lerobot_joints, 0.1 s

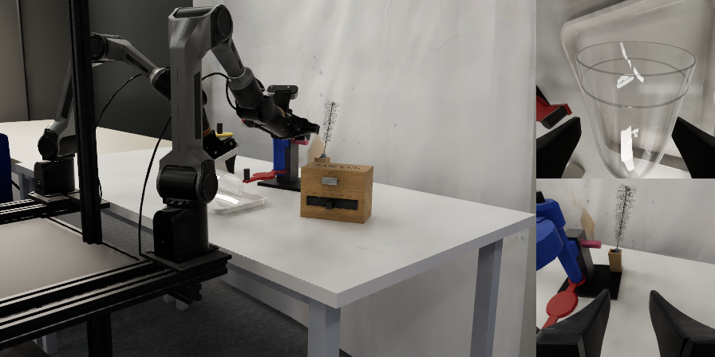R joints 15 96 -46 8 -23 -5, 437 -133 180, 89 29 -36, 31 -95 -1, 40. L joints -63 113 -75 30 55 19, 282 12 64, 40 16 -90, -91 14 -38, 98. Camera -523 -1103 349, 65 73 -20, 75 -66 0
{"right_j1.pos": 15.3, "right_j2.pos": 95.5, "right_j3.pos": -46.2, "right_j4.pos": 7.6, "right_j5.pos": -23.3, "right_j6.pos": -5.0, "right_grip.pos": 40, "left_j1.pos": -62.5, "left_j2.pos": 112.9, "left_j3.pos": -74.7, "left_j4.pos": 30.4, "left_j5.pos": 55.4, "left_j6.pos": 19.0, "left_grip.pos": 98}

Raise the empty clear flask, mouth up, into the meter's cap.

{"right_j1.pos": 15.3, "right_j2.pos": 95.5, "right_j3.pos": -46.2, "right_j4.pos": 7.6, "right_j5.pos": -23.3, "right_j6.pos": -5.0, "right_grip.pos": 41, "left_j1.pos": -62.0, "left_j2.pos": 114.1, "left_j3.pos": -73.4, "left_j4.pos": 31.1, "left_j5.pos": 54.0, "left_j6.pos": 18.0, "left_grip.pos": 99}
